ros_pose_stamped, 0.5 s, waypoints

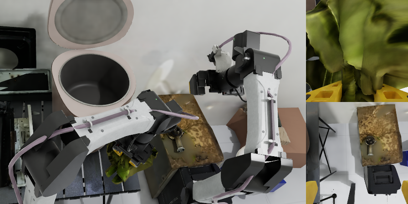R 272 -282 299, 45 -2 -89, -2 -100 1, 94. L 146 -33 149, 9 6 -99, -69 -71 -10, 28. Camera -238 190 895, 57 -35 -74, -22 -94 27
right_pose: {position: {x: 0.2717, y: -0.2816, z: 0.2995}, orientation: {x: 0.972, y: -0.008, z: 0.234, w: 0.009}}
right_gripper: {position: 0.0938}
left_pose: {position: {x: 0.1456, y: -0.0327, z: 0.1493}, orientation: {x: -0.925, y: 0.375, z: -0.032, w: 0.044}}
left_gripper: {position: 0.0281}

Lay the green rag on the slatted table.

right_pose: {position: {x: 0.2719, y: -0.2817, z: 0.2997}, orientation: {x: 0.972, y: -0.007, z: 0.234, w: 0.009}}
right_gripper: {position: 0.0940}
left_pose: {position: {x: 0.1546, y: -0.0178, z: 0.0853}, orientation: {x: -0.898, y: 0.419, z: 0.042, w: 0.132}}
left_gripper: {position: 0.0005}
